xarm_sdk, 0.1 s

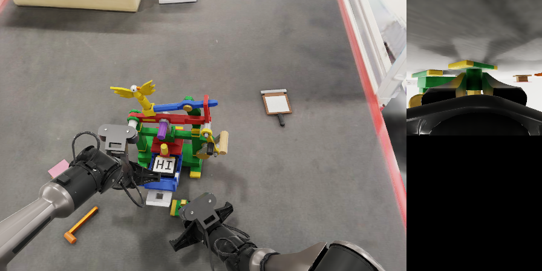R 324 17 26, 65 53 -55, -63 78 1, 22. L 374 150 103, 41 -2 -91, 8 100 1, 16. Camera 22 -23 795, 56 0 -83, 1 -100 0
right.set_servo_cartesian([323.5, 17.5, 26.0, 178.5, 56.8, -142.3])
right.set_gripper_position(215)
left.set_servo_cartesian([374.5, 150.0, 103.0, 179.2, 24.3, 175.0])
left.set_gripper_position(156)

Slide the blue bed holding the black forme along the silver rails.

right.set_servo_cartesian([321.8, 22.4, 28.7, 179.0, 57.4, -141.1])
right.set_gripper_position(0)
left.set_servo_cartesian([374.6, 149.9, 103.1, 179.2, 24.3, 175.0])
left.set_gripper_position(0)
